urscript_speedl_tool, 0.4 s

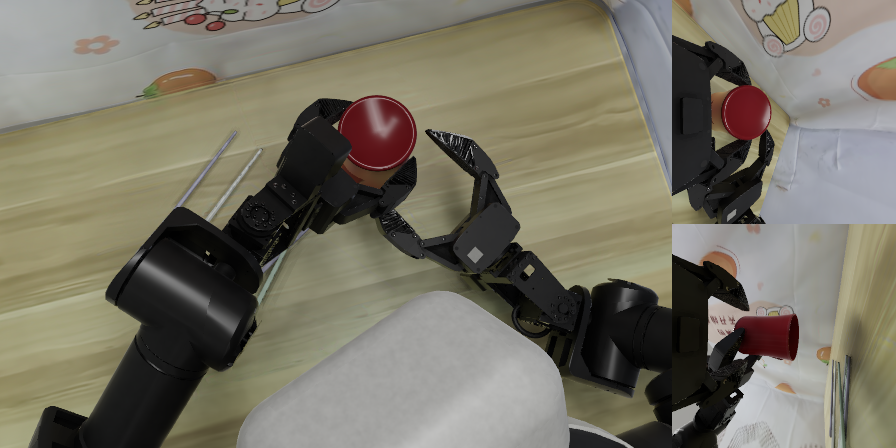R 68 934 272, -72 -22 66, -68 1 -73, 92. L 58 939 304, 59 50 63, 73 0 -69, 89. Camera 1123, 0 98 20, 100 0 0

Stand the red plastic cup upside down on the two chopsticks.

speedl(in_tool([-0.085, -0.036, -0.097, 0.00, 0.00, 0.00]), a=5) # right
rq_move(0) # right
speedl(in_tool([-0.009, -0.009, -0.012, 0.00, 0.00, 0.00]), a=5) # left
rq_move(66) # left
